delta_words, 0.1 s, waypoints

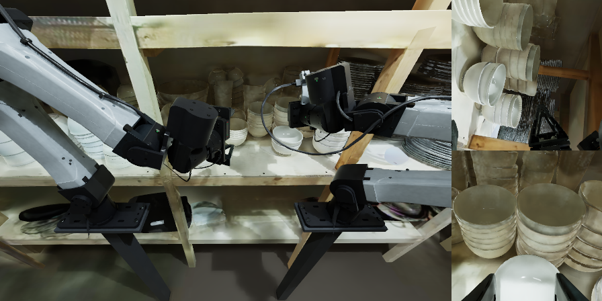R 217 222 491, -2 33 95, 99 -13 6, 39. L 12 235 395, 50 18 85, 0 -98 21, 98. Camera 427, 0 61 79, 100 -1 0

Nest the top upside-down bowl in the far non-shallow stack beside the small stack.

R right 25 up 8 near 16 tipaway 1 cw 6 tipleft 5 open 1 L right 0 tipleft 1 open 1
